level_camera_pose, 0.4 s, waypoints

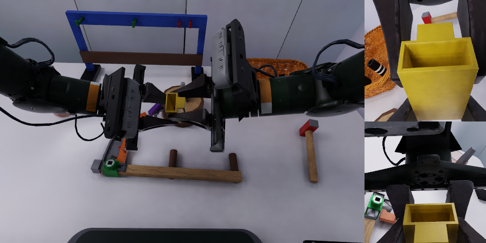R 0 249 253, -92 34 19, 3 -42 91, 36. L -13 288 272, 92 36 15, -3 44 -90, 36. Camera 439, 2 76 65, 100 -3 0
R500562313408534519503458591036 L497572318592536515497544410036

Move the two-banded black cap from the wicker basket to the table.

R500562313408534518503458591058 L497572318592536515497544410000
